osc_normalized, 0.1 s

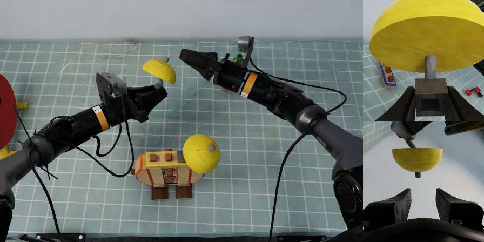R 392 -13 282, 43 90 4, -43 17 88, 36. L 341 55 218, 53 -84 -15, -67 -52 54, 22. Camera -7 -3 852, 40 0 -92, 1 -100 0

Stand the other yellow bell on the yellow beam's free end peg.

[0.000, 0.000, 0.000, 0.000, 0.000, 0.000, 0.27, -0.012, 0.000, -0.004, -0.001, 0.011, -0.010, 0.99]
